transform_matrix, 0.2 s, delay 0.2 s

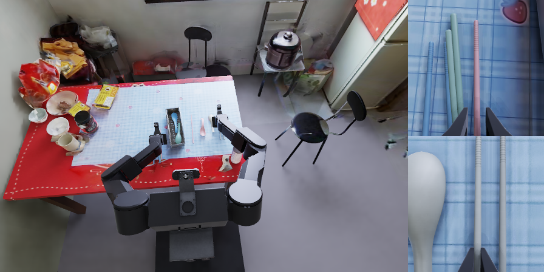R 627 -201 15, 42 0 -91, -1 -100 0, 5. L 536 187 22, 53 2 -85, 4 -100 0, 14. Camera -181 -47 1259, 50 -3 -87, -8 -100 -1
right matrix: 0.906 -0.006 0.423 0.627 -0.007 -1.000 -0.001 -0.201 0.423 -0.002 -0.906 0.015; gripper: 0.005
left matrix: 0.845 0.041 0.534 0.536 0.033 -0.999 0.025 0.187 0.534 -0.003 -0.845 0.022; gripper: 0.014

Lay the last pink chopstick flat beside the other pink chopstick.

right matrix: 0.907 -0.012 0.420 0.627 -0.011 -1.000 -0.005 -0.202 0.421 0.000 -0.907 0.028; gripper: 0.014
left matrix: 0.845 0.041 0.533 0.539 0.033 -0.999 0.024 0.183 0.533 -0.003 -0.846 0.015
